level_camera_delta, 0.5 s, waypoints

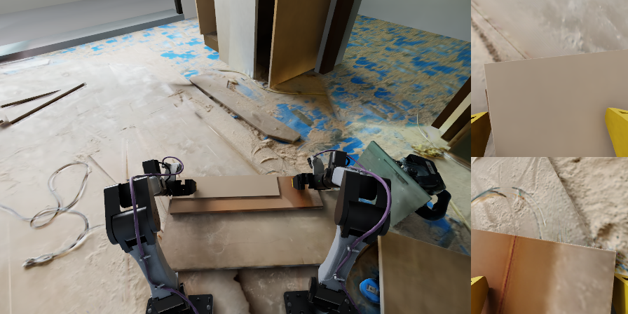R 270 775 548, -37 78 51, 93 30 23, 93. L -250 769 532, 33 76 55, 94 -29 -16, 93. Camera 812, -3 74 67, 100 3 0

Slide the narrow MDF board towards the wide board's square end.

R464486455501490512500 L525491452500510488500
